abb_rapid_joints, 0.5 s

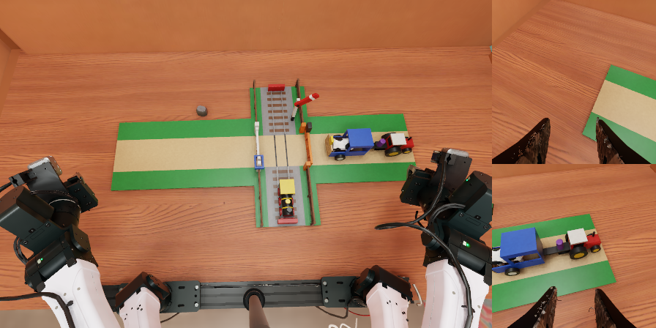R joints -31 46 34 -27 -13 -11, 254 -361 179, 76 -21 -61, -26 -97 1, 29. L joints 41 51 36 -21 13 9, 250 419 185, 74 35 -58, 43 -90 0, 41. Camera 61 35 795, 34 -1 -94, -3 -100 0
T_ROB_R: MoveAbsJ [-30.5,46.2,33.9,-27.2,-12.6,-10.8], vmax, fine, tool0;
T_ROB_R: g_MoveTo 29.4;
T_ROB_L: MoveAbsJ [40.8,51.1,35.7,-20.7,12.5,9.0], vmax, fine, tool0;
T_ROB_L: g_MoveTo 41.2;

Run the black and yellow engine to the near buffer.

T_ROB_R: MoveAbsJ [-30.3,44.5,33.1,-25.8,-13.4,-9.7], vmax, fine, tool0;
T_ROB_R: g_MoveTo 28.7;
T_ROB_L: g_MoveTo 42.1;
